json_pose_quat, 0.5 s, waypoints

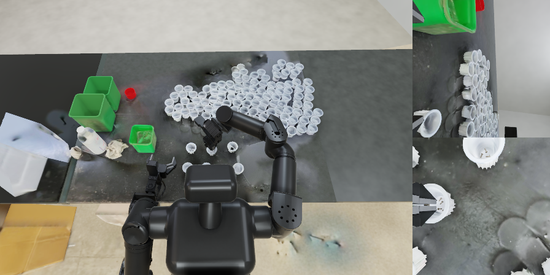R 428 -15 71, 0 0 -100, 60 -80 0, 3. L 362 234 124, 96 -13 -26, -13 -99 0, 107. Camera -91 0 1195, 46 1 -89, 0 -100 -2
{"right": {"position": [0.428, -0.015, 0.071], "rotation": [0.002, 0.948, 0.318, 0.001], "gripper": 0.003}, "left": {"position": [0.362, 0.234, 0.124], "rotation": [0.039, 0.793, -0.054, 0.605], "gripper": 0.107}}

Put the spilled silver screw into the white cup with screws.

{"right": {"position": [0.427, -0.013, 0.061], "rotation": [0.001, 0.948, 0.317, 0.000], "gripper": 0.000}}
